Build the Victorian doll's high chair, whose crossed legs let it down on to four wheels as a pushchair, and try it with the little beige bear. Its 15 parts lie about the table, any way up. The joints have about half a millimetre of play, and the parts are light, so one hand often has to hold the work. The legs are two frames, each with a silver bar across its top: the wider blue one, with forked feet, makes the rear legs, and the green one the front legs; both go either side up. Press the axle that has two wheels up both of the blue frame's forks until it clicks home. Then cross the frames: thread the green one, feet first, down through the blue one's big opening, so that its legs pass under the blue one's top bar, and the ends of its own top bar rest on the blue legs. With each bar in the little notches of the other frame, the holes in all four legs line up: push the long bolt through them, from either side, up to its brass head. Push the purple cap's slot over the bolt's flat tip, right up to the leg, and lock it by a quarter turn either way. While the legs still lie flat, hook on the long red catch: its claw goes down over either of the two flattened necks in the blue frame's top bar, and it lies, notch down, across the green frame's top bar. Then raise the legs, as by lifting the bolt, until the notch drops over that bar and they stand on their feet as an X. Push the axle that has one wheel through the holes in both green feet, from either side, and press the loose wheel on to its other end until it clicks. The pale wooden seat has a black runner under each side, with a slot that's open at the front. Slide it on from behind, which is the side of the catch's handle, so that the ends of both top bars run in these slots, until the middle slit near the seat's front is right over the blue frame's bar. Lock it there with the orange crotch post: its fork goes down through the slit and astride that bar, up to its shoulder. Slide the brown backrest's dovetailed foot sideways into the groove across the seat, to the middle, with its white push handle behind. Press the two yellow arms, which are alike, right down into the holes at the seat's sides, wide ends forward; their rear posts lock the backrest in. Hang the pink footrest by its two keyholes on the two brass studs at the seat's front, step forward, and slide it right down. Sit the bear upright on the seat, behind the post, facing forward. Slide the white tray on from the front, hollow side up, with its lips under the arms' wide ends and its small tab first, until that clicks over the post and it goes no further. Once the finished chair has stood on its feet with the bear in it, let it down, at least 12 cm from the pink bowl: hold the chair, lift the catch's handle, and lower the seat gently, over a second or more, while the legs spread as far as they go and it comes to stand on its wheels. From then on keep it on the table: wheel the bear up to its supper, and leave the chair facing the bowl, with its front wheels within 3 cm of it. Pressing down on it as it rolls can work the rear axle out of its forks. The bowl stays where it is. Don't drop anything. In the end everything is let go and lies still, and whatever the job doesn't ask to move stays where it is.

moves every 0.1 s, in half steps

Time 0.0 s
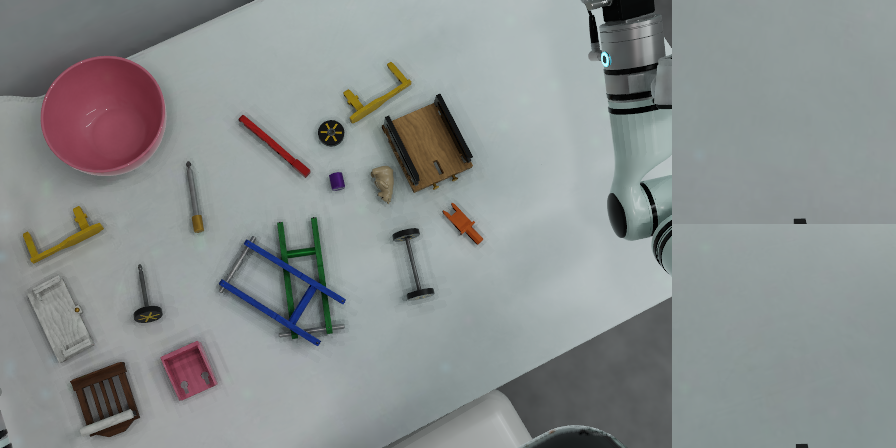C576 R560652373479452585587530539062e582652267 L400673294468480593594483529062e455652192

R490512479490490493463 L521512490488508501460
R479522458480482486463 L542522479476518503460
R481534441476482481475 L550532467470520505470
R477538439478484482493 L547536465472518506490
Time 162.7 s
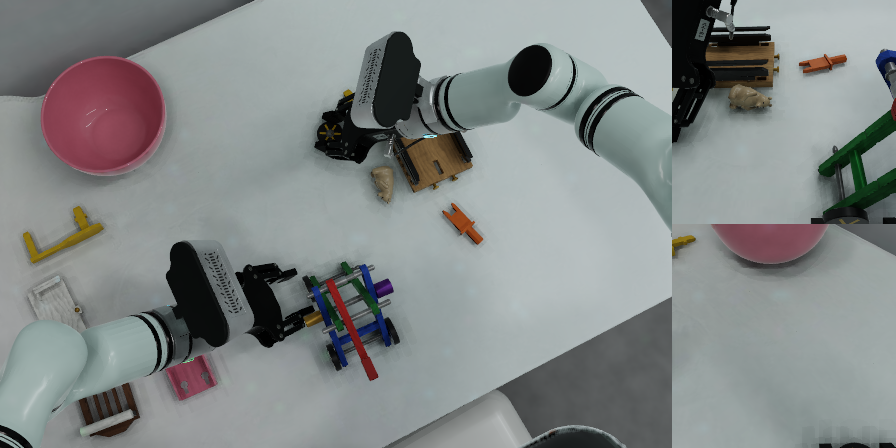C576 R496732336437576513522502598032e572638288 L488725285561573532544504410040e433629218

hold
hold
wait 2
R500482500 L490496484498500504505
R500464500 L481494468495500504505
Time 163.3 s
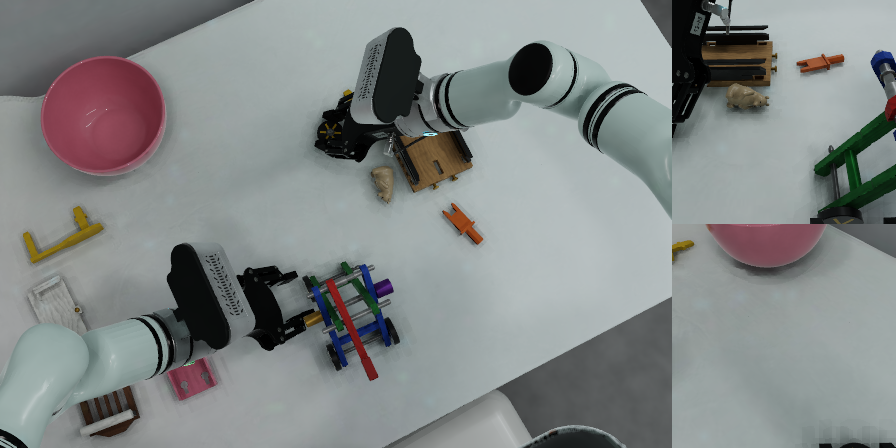C576 R496731336437577513523503597032e573638289 L488725284560573532544503410041e432628218

R502458501495506502490 L469512451493500510500
R505462498484514501490 L466530444490498515500
R505478498488508501490 L481522461493500510500
R505482494487510500490 L492506489
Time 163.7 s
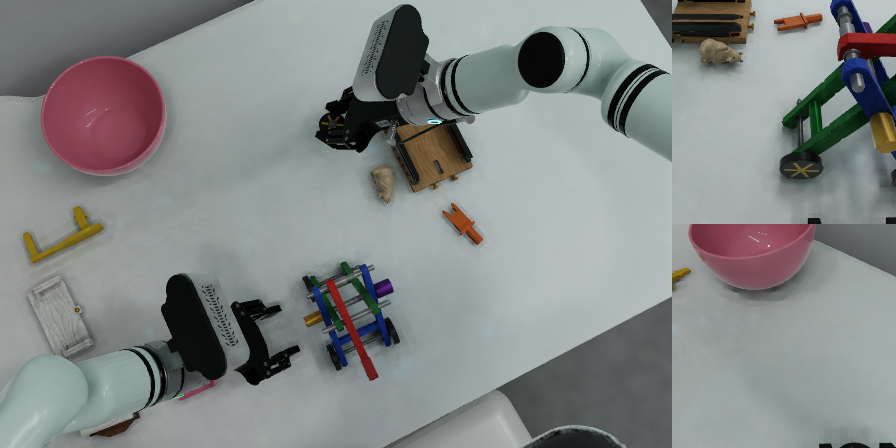C576 R496724335437577511531512594032e581635292 L484729274555579528544501410044e428625215

R506480488475520501490 Le501510489
R509478487474522502490 Le502512487
R512482486472522502490
R512484481472522502490
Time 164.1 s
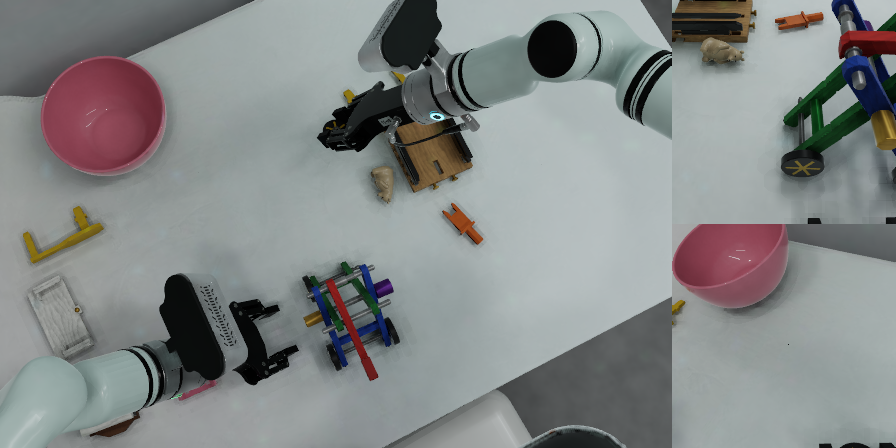C576 R498720332438578506546530583032e584632293 L483729274555579528544501410044e428626214

R512484481472524502490
R511488479470524501490
R515490479471522499490
R513490480473522500490
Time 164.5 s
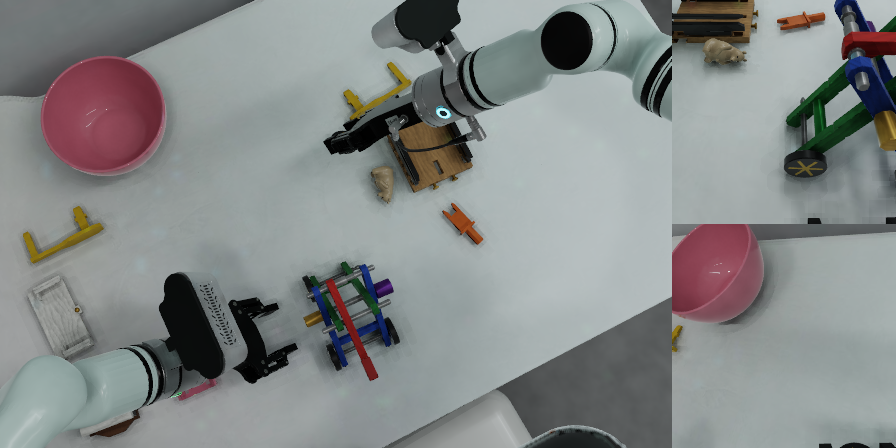C576 R500718328438579501559546566032e587631294 L483729274555579528544501410044e428626214

R514492478473524500490
R514496476471524499490 Le503510490
R514496476471524499490 Le503510490
R514498478471524499490
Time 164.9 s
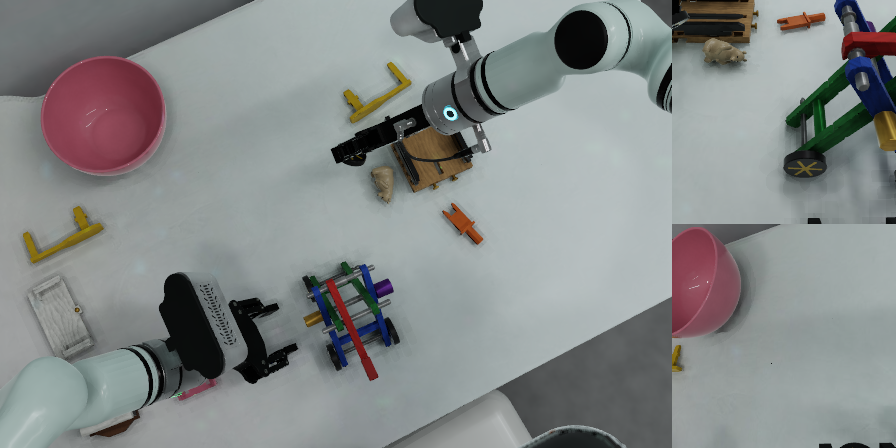C576 R503717324438579496570557543032e590630294 L483729274555579528544501410044e428627213

R514498476471522499490
R514500476471524499490
R514502476471526499490
R513502475471524499490
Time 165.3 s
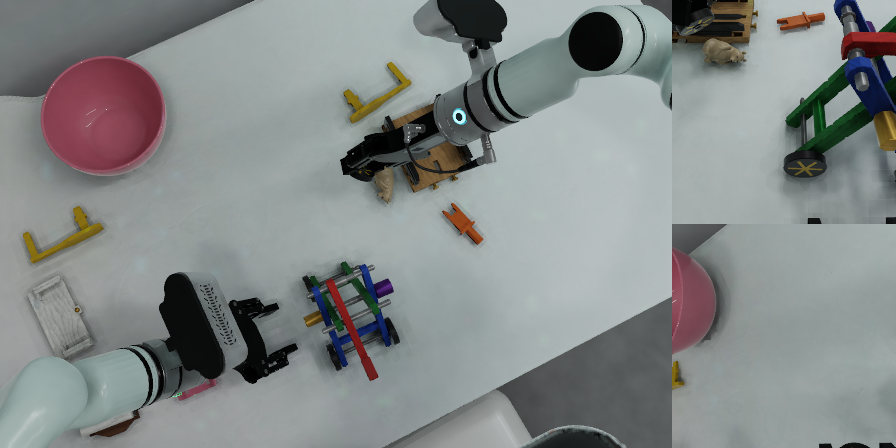C576 R506717319438578491576563517032e592630293 L483729274555579528544501410044e428627213

R515504474471524499490
R514506476470524498490
R514508476470524498490
R510508476471524499490
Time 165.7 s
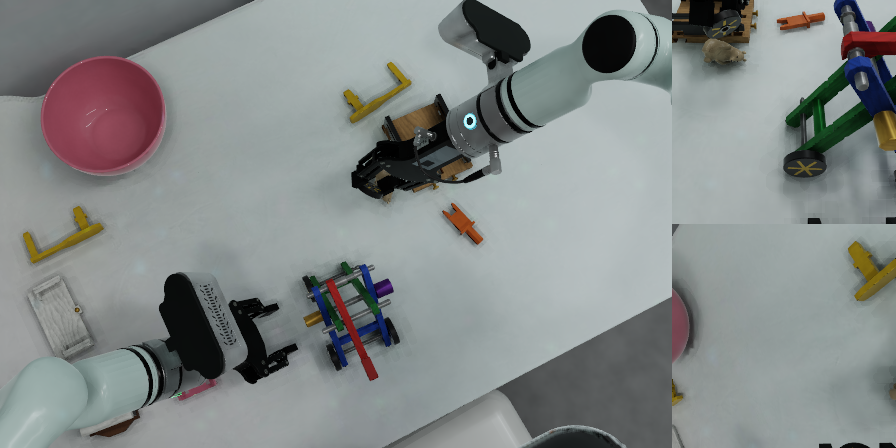C576 R508718315437576486578563493032e594631292 L483729274555579528544501410044e428627213

R511510474471524499490
R511510474470524498490
R510512476470526498490
R508512475470526498490
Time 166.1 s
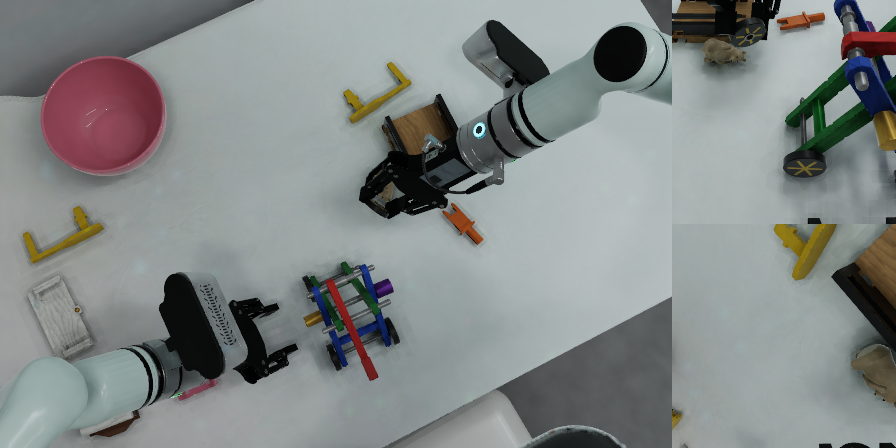C576 R511721309435574481574556463032e595633290 L483729274555579528544501410044e428627213

R509514473471524496490
R508514475471524496490
R508516475470524498490
R508518475470524498490
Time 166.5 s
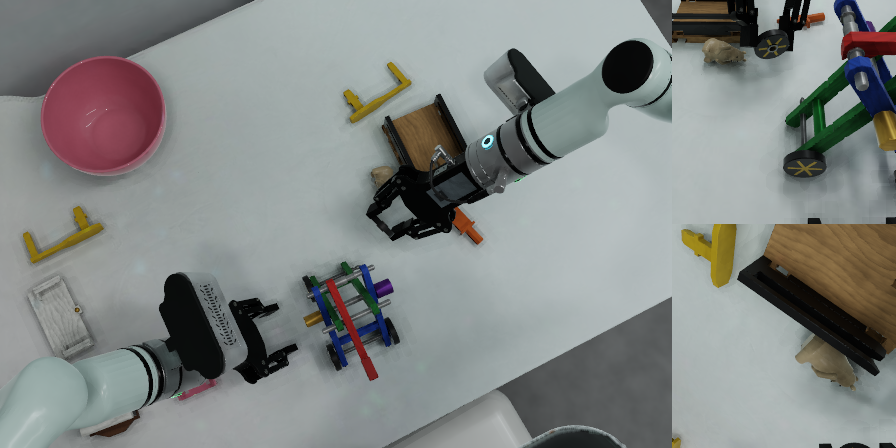C576 R513724305434571477568545443032e595636288 L483729274555579528544501410044e428627213

R506516476471524496490
R503516477471524496490
R501518476469524495490
R500518478469524495490
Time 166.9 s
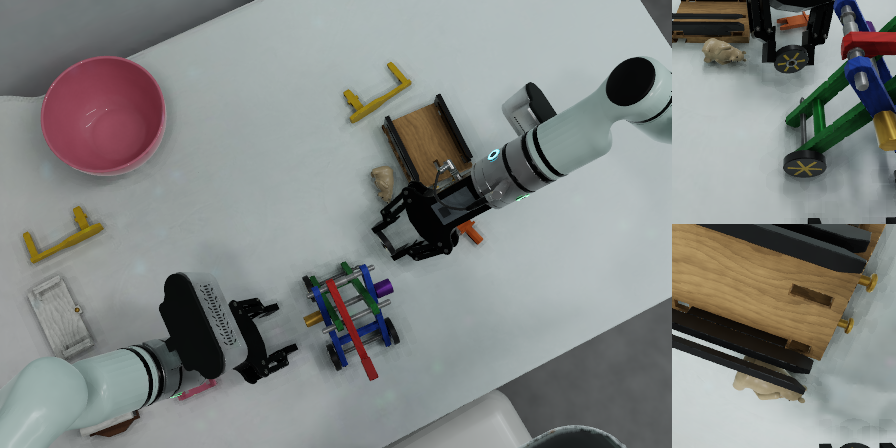C576 R514728300432569474558528423032e593638286 L483729274555579528544501410044e428627213

R497516480470522498490
R491514482470522498490
R488512485471522496490
R487504491481514497490
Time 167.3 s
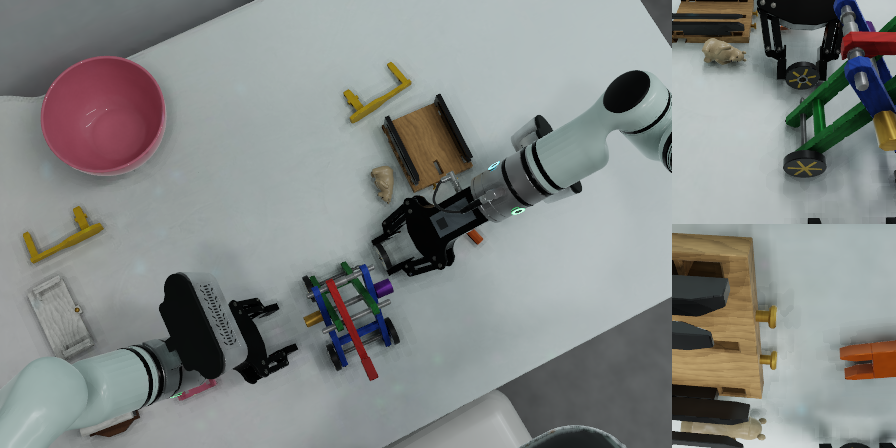C576 R514731296430565471544507410032e586641285 L483729274555579528544501410044e428627213

R487500495494504499490
R483496494
R483498494499502502490
R486498493
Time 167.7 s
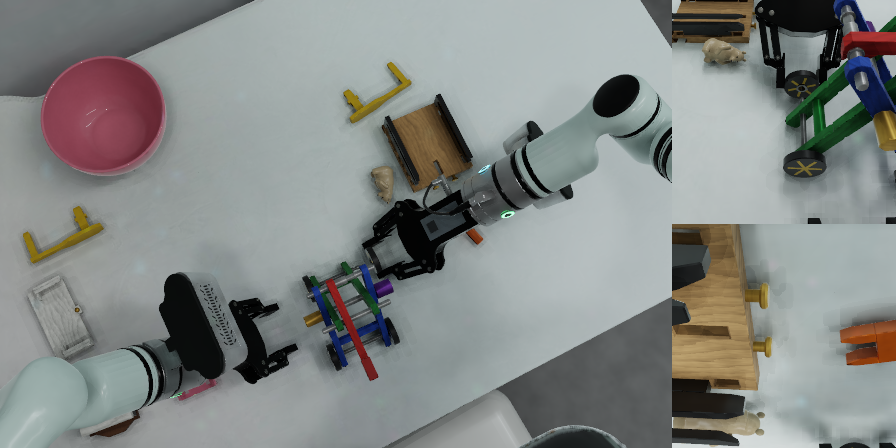C576 R511731295429564471543506410032e585641285 L483729274555579528544501410044e428627213

R488500494
R489498495
R496500495
hold
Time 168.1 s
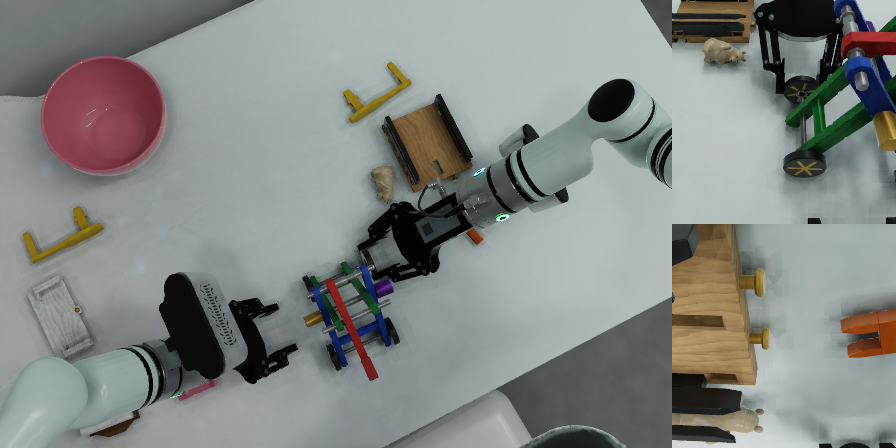C576 R509731295429564471542506410032e585642284 L483729274555579528544501410044e428626213

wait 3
L495482515499502502500
L491464531497502505500
L481442555496504507500
L478432565495506509500
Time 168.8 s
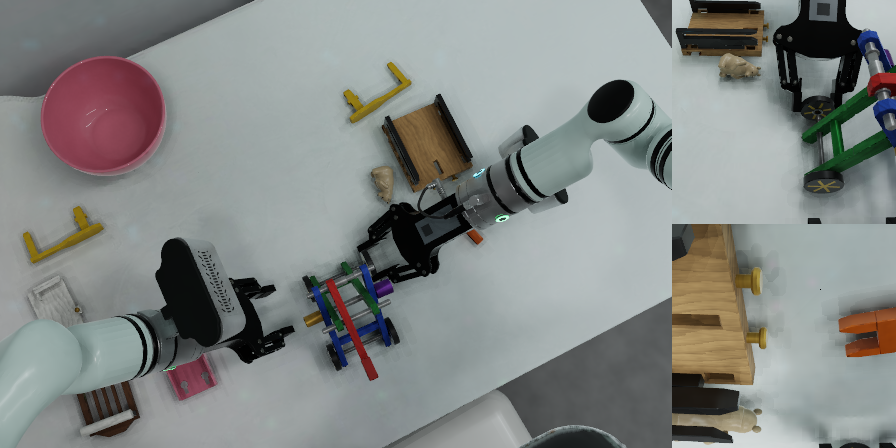C576 R509731294429564471542506410032e585642284 L482721281553581524543499410044e428620220

L475426575496506512500
L480424575496508512500
L487424574493508514500
L495424576491508518500
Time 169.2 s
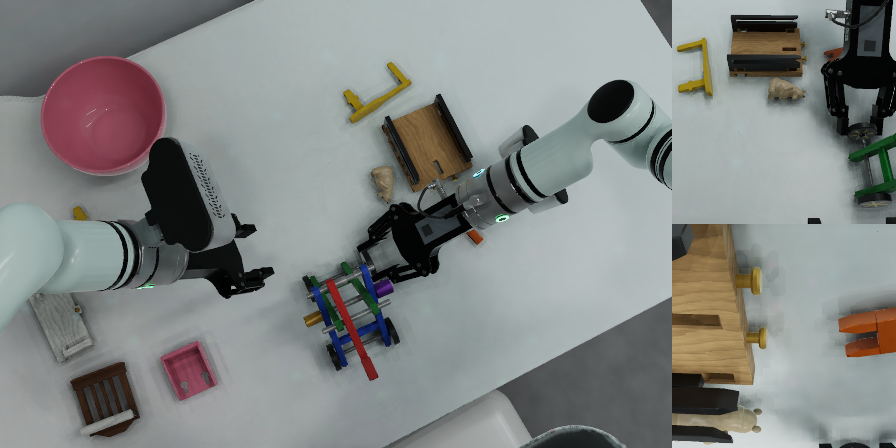C576 R509731294429564471542506410032e585642284 L478706295546587518540497408044e433609233

L530448547487512520500
L552474517485514521500
L546492499490514515500
L530504498495508509500
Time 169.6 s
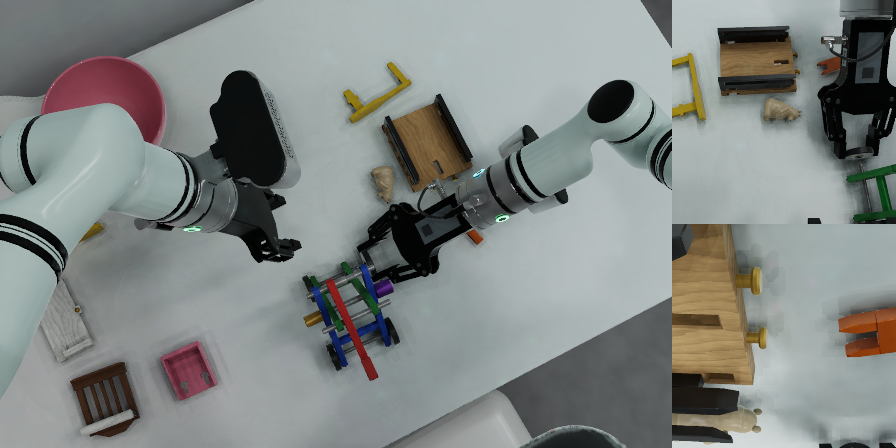C576 R509731294429564471542506410032e585642284 L485701299537593507534494406044e446603245

L519514489496504507500
L524516488495504504500
L520512492497504505500e515514505
L514510494
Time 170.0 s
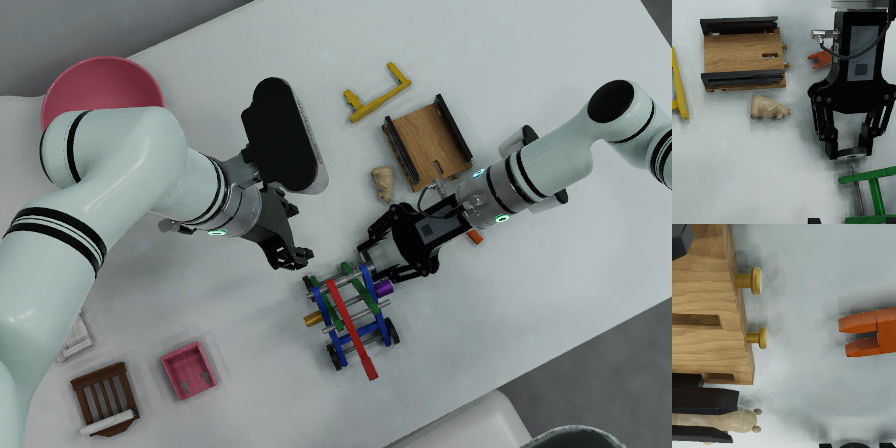C576 R509731294429564471542506410032e585642284 L489704297534594504532493406044e449604246

L514508494499502502500
L513510493496502503500
L512508495
L512508495
